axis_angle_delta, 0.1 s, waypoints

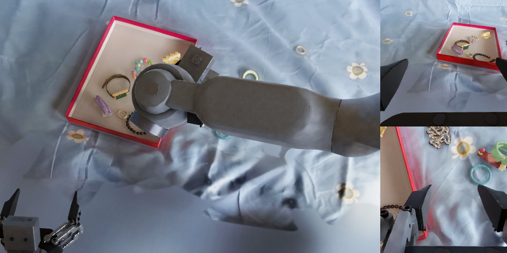R 589 -68 104, 37 -23 -90, -63 -77 -7, 55. L 418 213 191, 95 -15 -26, -16 -99 -1, 98. Camera 101 6 997, 45 -5 -89, -12 -99 0

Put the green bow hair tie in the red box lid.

right position: -0.5 -3.8 -0.1; rotation: 0.04 0.16 -0.99 14.1
